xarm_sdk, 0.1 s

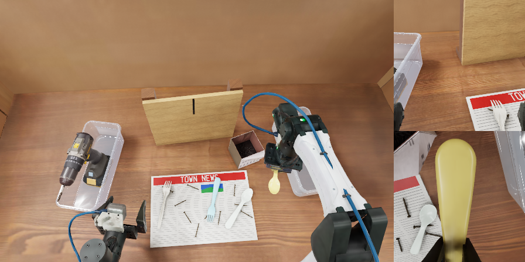R 322 -226 159, -3 0 -100, -27 -96 1, 13. L 230 224 159, 96 -16 -25, -16 -99 2, 95. Camera 45 21 933, 47 -1 -88, -3 -100 -1
right.set_servo_cartesian([321.7, -226.4, 158.7, 179.6, 1.8, -15.9])
right.set_gripper_position(119)
left.set_servo_cartesian([229.8, 224.2, 158.6, 174.8, -75.7, -4.4])
left.set_gripper_position(850)

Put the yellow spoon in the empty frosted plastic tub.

right.set_servo_cartesian([351.8, -295.0, 168.4, 179.8, 0.2, -1.0])
right.set_gripper_position(4)
left.set_servo_cartesian([229.8, 224.2, 158.8, 174.8, -75.7, -4.4])
